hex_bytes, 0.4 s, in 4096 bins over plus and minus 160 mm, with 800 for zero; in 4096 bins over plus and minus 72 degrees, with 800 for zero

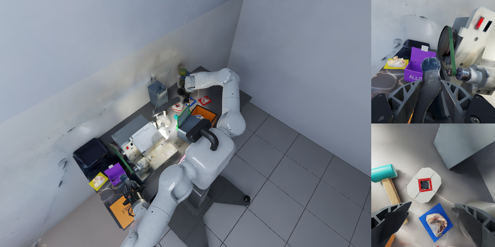R -9 1149 1015, -32 93 16, -24 -24 94, 78. L -327 1125 310, -55 35 76, 74 -23 63, 33. Camera 1260, 1 83 56, 100 -1 0

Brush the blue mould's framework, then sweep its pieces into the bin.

9777AC9527D97E6B6600035B87B8CB91678690CB51
